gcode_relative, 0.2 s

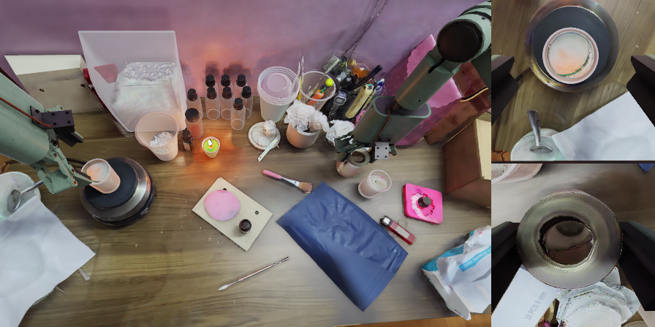R 538 -305 60, -1 -1 -100, 7 100 -1, 57. L 476 246 197, 5 -13 -99, -94 -35 0, 69. Camera 268 0 626, 42 -7 -91, -5 -100 5

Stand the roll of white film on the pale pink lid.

T1 G91 G1 X-1.5 Y0.3 Z8.1 A0.0 B0.0 C0.0 S51.9
T2 G91 G1 X0.0 Y0.0 Z0.0 A0.0 B0.0 C0.0 S70.2
